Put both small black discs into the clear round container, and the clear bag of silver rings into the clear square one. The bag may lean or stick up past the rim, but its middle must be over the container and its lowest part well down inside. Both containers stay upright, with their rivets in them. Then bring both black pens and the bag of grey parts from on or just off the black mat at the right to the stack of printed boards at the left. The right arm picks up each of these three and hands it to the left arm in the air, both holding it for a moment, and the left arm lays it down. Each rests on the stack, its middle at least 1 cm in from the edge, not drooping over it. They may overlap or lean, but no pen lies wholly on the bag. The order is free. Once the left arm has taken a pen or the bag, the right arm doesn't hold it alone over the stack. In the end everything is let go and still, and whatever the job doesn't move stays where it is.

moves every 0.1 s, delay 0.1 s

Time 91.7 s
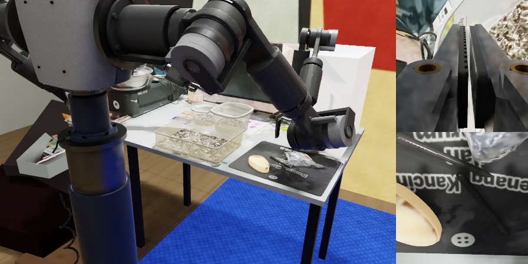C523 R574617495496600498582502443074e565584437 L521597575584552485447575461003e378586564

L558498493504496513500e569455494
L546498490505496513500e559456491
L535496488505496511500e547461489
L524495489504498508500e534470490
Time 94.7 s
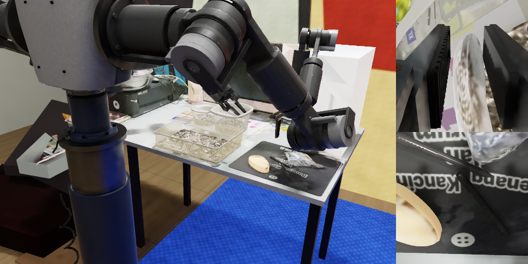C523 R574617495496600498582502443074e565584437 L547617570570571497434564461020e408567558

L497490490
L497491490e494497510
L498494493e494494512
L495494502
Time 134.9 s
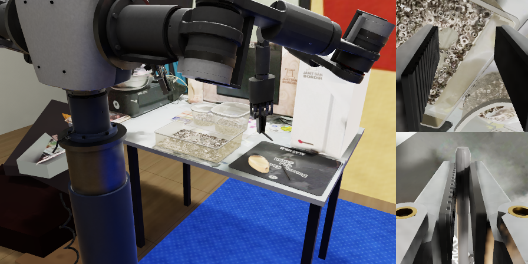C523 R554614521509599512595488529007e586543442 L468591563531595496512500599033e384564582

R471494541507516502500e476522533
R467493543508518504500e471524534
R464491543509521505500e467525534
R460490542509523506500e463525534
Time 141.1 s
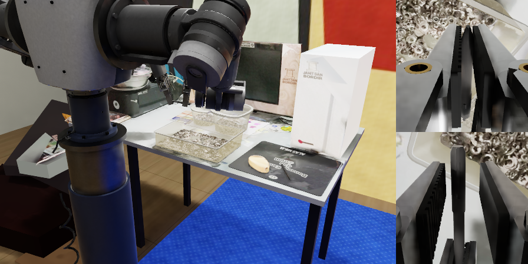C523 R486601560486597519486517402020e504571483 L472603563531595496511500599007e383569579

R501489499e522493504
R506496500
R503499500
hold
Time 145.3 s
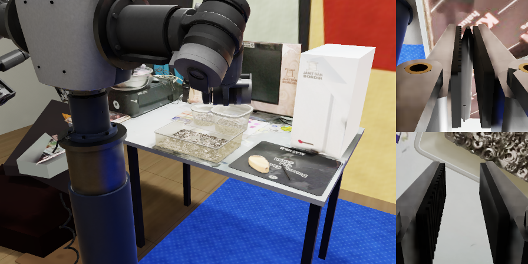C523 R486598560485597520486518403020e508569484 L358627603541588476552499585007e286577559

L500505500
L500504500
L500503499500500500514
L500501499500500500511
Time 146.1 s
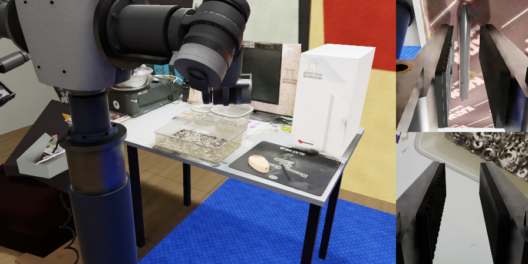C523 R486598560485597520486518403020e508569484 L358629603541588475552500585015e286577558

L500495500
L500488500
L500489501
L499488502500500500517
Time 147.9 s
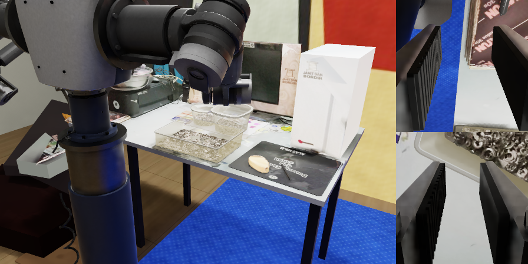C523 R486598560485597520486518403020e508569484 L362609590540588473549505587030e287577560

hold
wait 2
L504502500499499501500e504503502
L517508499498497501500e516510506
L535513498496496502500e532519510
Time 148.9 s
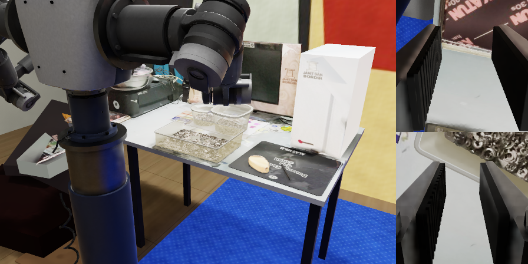C523 R486598560485597520486518403020e508569484 L390618587536588470535516592030e315587567

L606491482500495505500e603508518
L608480478503495505500e607497514
L606469473506495504500e606486507
L600462470508495503500e601478501
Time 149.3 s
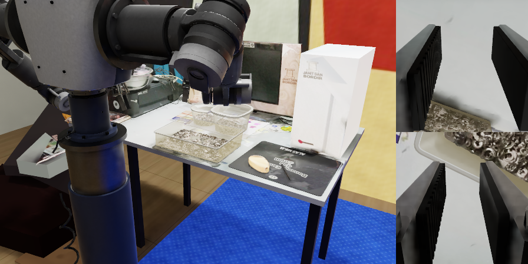C523 R486598560485597520486518403020e508569484 L432612579531592477522517596030e354588572

L589457468510495501500e591472495
L575456467510495500500e578470490
L560460470509496499500e563471488
L544468475508497498500e546476489
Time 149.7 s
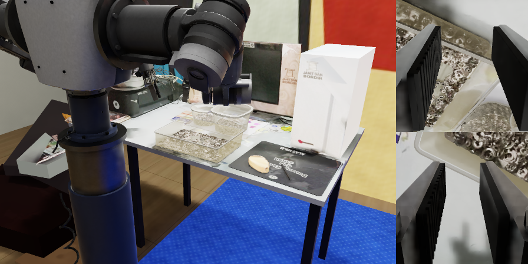C523 R486598560485597520486518403020e508569484 L462596567531595492512504599030e385579570

L525480484505499499500e527485492
L510491493e511493497
L503497498
hold
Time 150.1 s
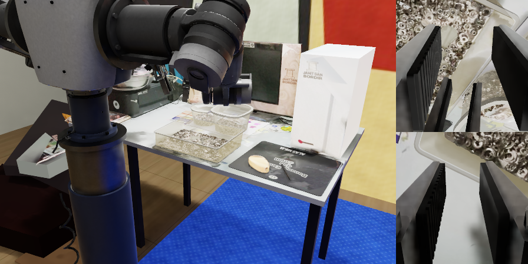C523 R486598560485597520486518403020e509569484 L469591563531595497512500599030e395574567

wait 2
R503501500500499500500e503501499
R512503499501495499500e512503497
R524506496503491497500e523507494
R536510492504488495500e534511489
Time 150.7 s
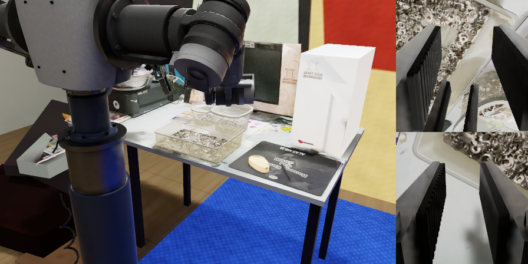C523 R490599559485597520494520402020e514570483 L469591563531595497512500599030e395574567

R546512488504484493500e543511485
R554514483504481491500e551510480
R558514477503479490500e557509475
R560515470502476489500e560507469
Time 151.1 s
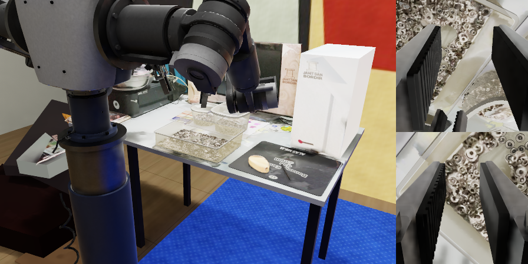C523 R509604552489597522525524406020e533574474 L469591563531595497512500599030e395574567

R560515464502474488500e561504464
R559514458500473488500e561501459
R556513453498473489500e558496456
R551512450497474490500e554493454
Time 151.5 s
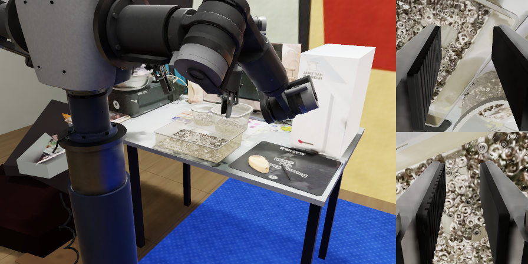C523 R530609536495598520565518427020e556574459 L469591563531595497512500599030e395574567

R545510447496475491500e548491454
R539509448496478492500e541489456
R532507453496480494500e534488460
R525506459495484495500e527488467
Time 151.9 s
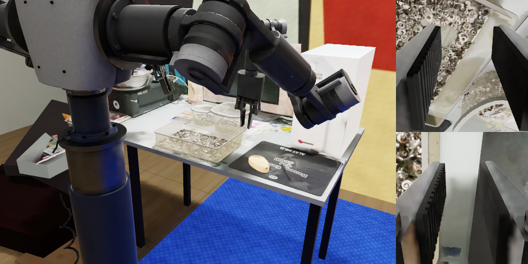C523 R545611516500599514589507455020e572571443 L469591563531595497512500599030e395574567

R518504469496489497500e518490476
R511502481498493498500e511494485
R505501492e504498494
hold
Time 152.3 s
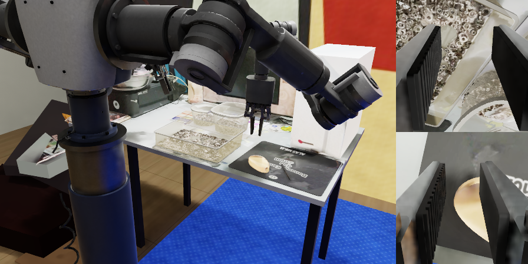C523 R549612507501599511593502464020e578568435 L469591563531595497512500599030e395574567

hold
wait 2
R503502498499499500500e501499498
R511508493498494500500e506497490
R520516485497488499500e512494479
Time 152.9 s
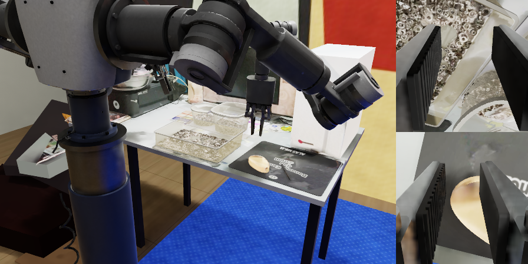C523 R551613506501600510595502469020e580567432 L469591563531595497512500599030e395574567

R529522477495485498500e516491470
R534524472494484499500e517488466
R535523470494484499500e516487464
R534521469495486499500e514487466
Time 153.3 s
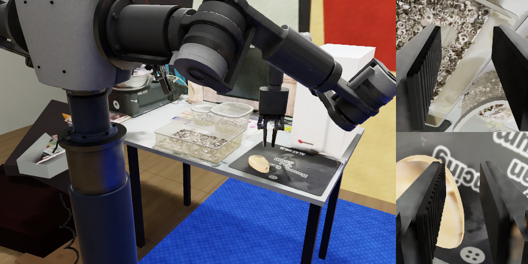C523 R563623497501600503600499495020e585563422 L469591563531595497512500599030e395574567

R527516474496489500500e510489471
R518510482497494500500e506492481
R508504492e503497492
R502501498
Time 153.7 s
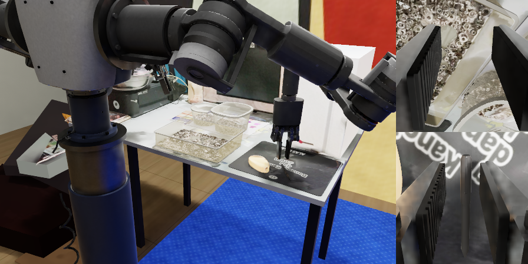C523 R570627489501600499600499506020e588560413 L469591563531595497512500599030e395574567

hold
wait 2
R500506499
R501512498
R501514497500501500500
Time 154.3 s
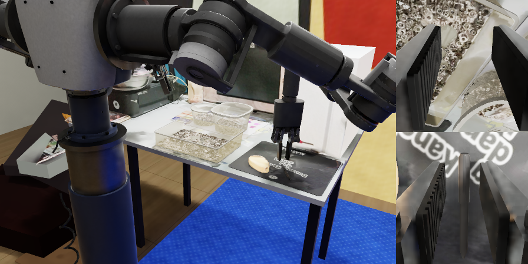C523 R570629489501600499600499506020e588561412 L469591563531595497512500599030e395574567

R500514496
R500513497
R500512498e502496496
R499509499e503494498
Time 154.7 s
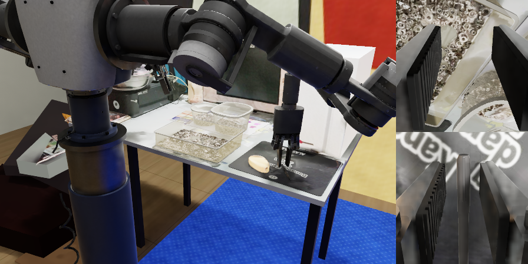C523 R570635488500600499600500506020e588562411 L469591563531595497512500599030e395574567

R501505500
R501502500500500500495
R501501500500500500495
R501500500500500500492
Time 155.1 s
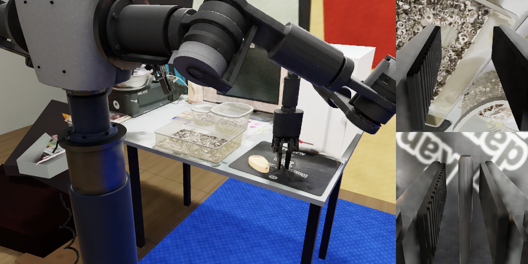C523 R570636488501600499600499505016e588561410 L469591563531595497512500599030e395574567

R500500500500500500493
R500500500500500500494
R500500500500500500495
R499501500500500500495
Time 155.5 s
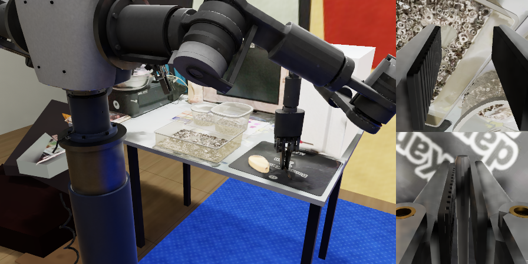C523 R571636488501600499600499505008e588560410 L469591563531595497512500599030e395574567

R499501500500500500495
R499500499500500500495
R499494499500500500506
R500488500
R501486501
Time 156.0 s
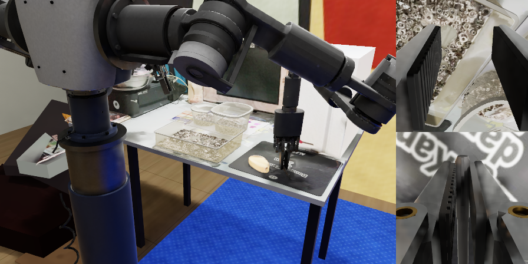C523 R570635487501600499600499505007e589560410 L469591563531595497512500599030e395574567

R501485501
R501485501e506486501
R501485501e507484502
R502484501
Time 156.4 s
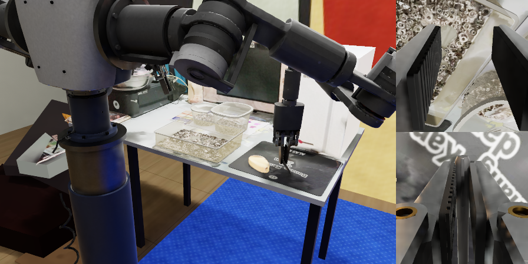C523 R570629488500600499600500505007e590556411 L469591563531595497512500599031e395574567

R501487501
R501493501
R501498501
hold
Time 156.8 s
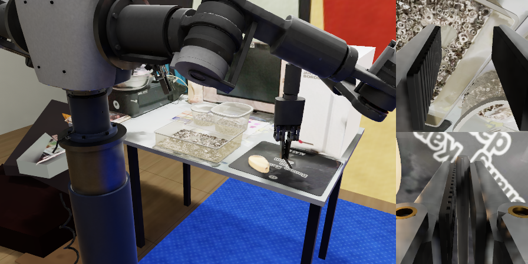C523 R570626488501600499600499505007e591554412 L469591563531595497512500599031e395574567

hold
R495494505501503500500e499501505
R484481516503509499500e497504517
R475471523505512498500e494506527
R478474521505508499500e494505524
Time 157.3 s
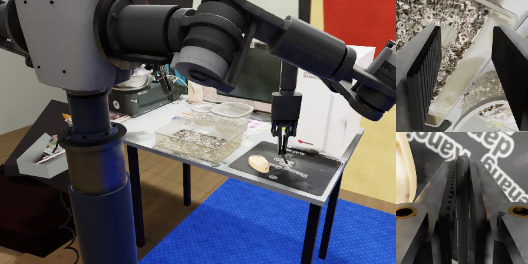C523 R565619492502600502600498492007e590555415 L469591563531595497512500599031e395574567

R489487512503502500500e497502512
R497497504
hold
hold
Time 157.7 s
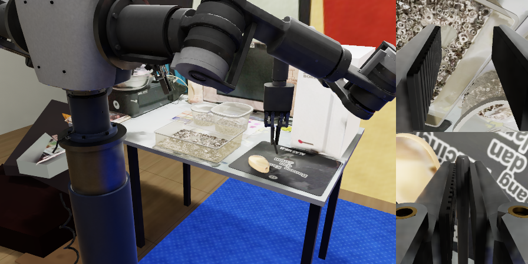C523 R563616495503600504600498490007e589556421 L469591563531595497512500599031e395574567

hold
R499500503500501500500e499501503
R496500512501504500500e495505510
R492500525503509500500e491511519
R486499537505512501500e485516528
R479499546507515502500e479520536
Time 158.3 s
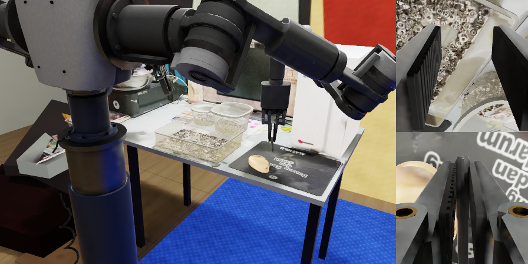C523 R560615505504600508598498478007e585560428 L469591563531595497512500599031e395574567

R473498553507519503500e472523542
R466497557507522504500e464524548
R458494560508524506500e457523550
R451493559507526508500e450522551
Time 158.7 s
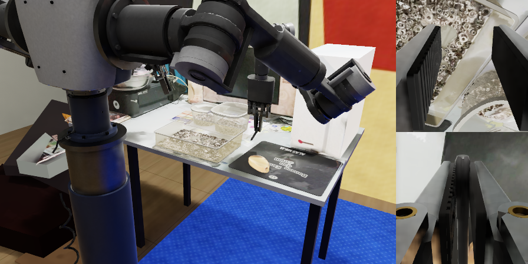C523 R550614528504598518584506446007e571568446 L469591563531595497512500599031e395574567

R445492556506527510500e444519550
R439490551504527512500e438516548
R436489545503528513500e434511544
R433489538501528513500e432507539
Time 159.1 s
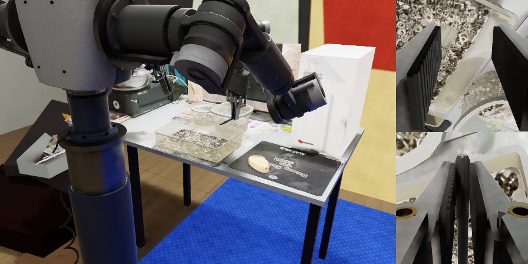C523 R529610549500597524551521416007e549574465 L469591563531595497512500599031e395574567

R433489531499526513500e432502535
R434488524498524513500e434498529
R436488518497522512500e438495524
R441488512496519511500e444492519
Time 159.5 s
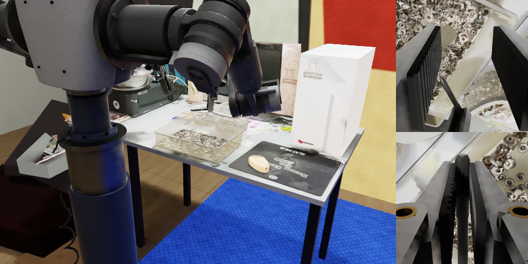C523 R505606559492597524510524404007e524575477 L469591563531595497512500599031e395574567

R448489507495516510500e451490514
R457491504496513508500e460491510
R467492502497509505500e471493506
R480495501498505503500e483495504
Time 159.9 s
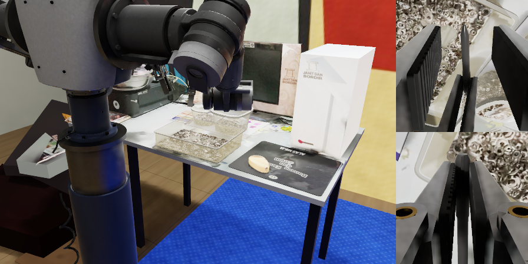C523 R488603561486597520488519403007e508572482 L469591563531595497511500599031e395574567

R491498500e493498501
R498500500
hold
hold
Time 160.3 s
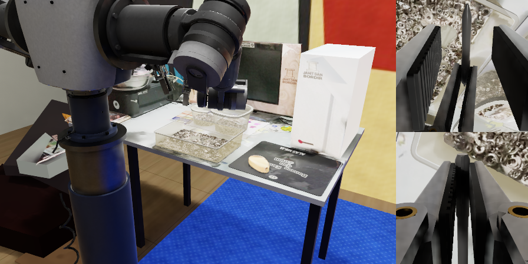C523 R486602561485597520486518403007e505571483 L469591563531595497511500599031e394574567

hold
L504512500e495506499
L512534499e486515497
L511541499e484517496
L502525499e490510497
L499507499
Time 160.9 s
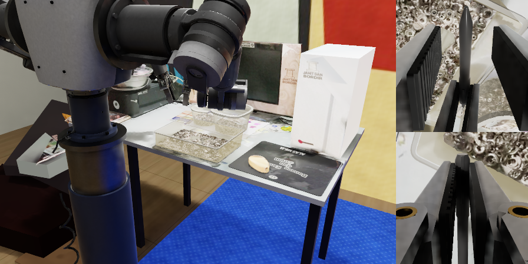C523 R486602561485597520486518403007e505571483 L473602563531595497511500599031e391577566

hold
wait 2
L500500500500500500495
L500500500500500500495
L500500500500500500492
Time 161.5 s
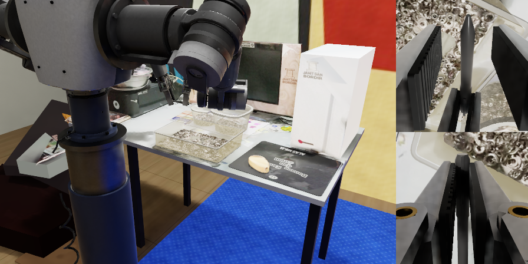C523 R486602561485597520486518403007e505571483 L473603563531595497511500599026e390578566

L500500500500500500492
L500500500500500500492
L500500500500500500492
L500500500500500500493
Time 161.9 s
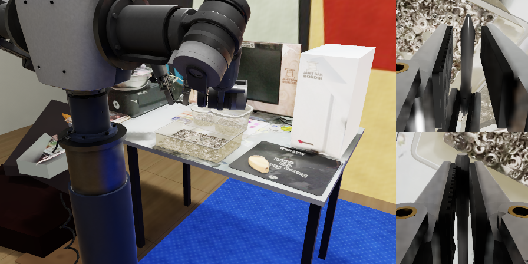C523 R486602561485597520486518403007e505571483 L473603563531595497511500599015e390578566

L500500500500500500494
L499500500500500500495
L499500500500500500495
L500500500500500500495
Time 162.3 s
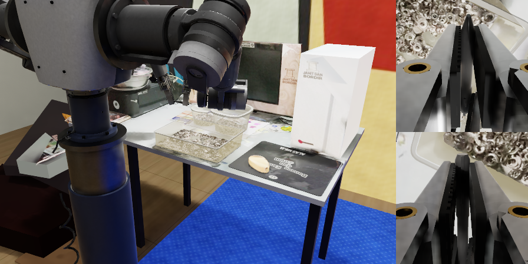C523 R486602561485597520486518403007e505571483 L473603563531595497511500599007e390578566

L500500501500500500495
L500500500500500500495
L500500500500500500506
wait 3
R500500500500500500515
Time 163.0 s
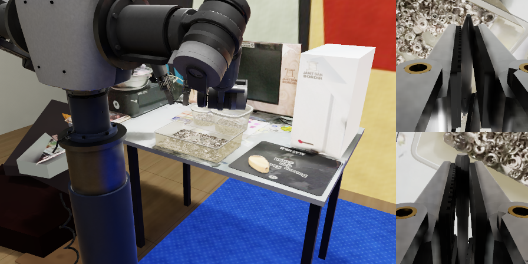C523 R486602561485597520486518403007e505571483 L473603563531595497511500599007e390578566

R500500500500500500515
R500500500500500500512
hold
hold
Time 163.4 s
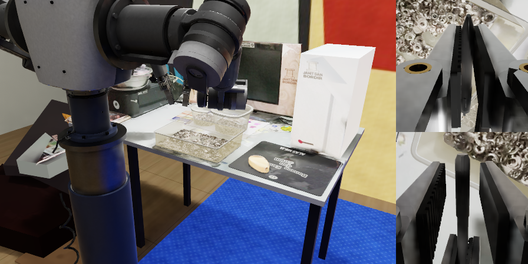C523 R486602561485597520486518403020e505571483 L473603563531595497511500599007e390578566

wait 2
R501494499
R502488498
R502486498e518492505
R501489499e522492504
